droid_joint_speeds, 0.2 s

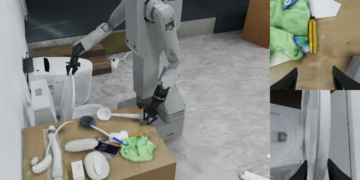R joints -22 -39 42 98 19 -25 42, 610 -107 771, 50 44 -74, 85 -11 51, 31. L joints -14 6 48 -107 -51 31 79, 333 591 732, 47 2 -88, -23 -96 -15, 53. Torso joints -362. Base. Head 9 58. Camera 975 1651 1814, -39 -73 -56, -88 47 0

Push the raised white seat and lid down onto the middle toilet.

[0.46, -0.14, 0.00, 0.39, 0.21, 0.00, -0.53, 0.66, 0.00, 0.00, 0.00, 0.00, 0.00, 0.00, 0.00, 0.39, 0.000, 0.000, 0.000, 0.00, 0.00, 0.00]
